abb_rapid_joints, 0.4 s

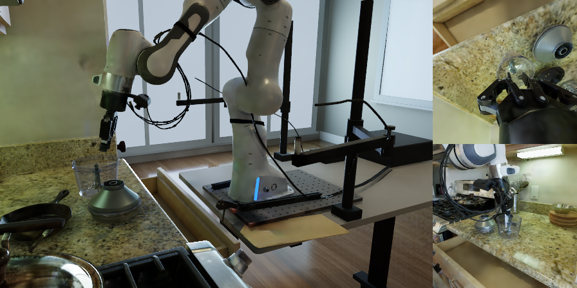R joints 2 -19 -16 -157 -7 152 11, 438 -93 146, 25 -3 -97, 30 95 5, 36. Camera 538 982 416, -38 -89 -25, -92 39 0
MoveAbsJ [2.0,-19.3,-15.6,-156.5,-7.2,152.4,10.9], vmax, fine, tool0;
g_MoveTo 36.1;

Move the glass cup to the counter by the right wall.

MoveAbsJ [1.8,-15.3,-22.7,-154.3,-1.7,155.7,3.9], vmax, fine, tool0;
g_MoveTo 35.8;
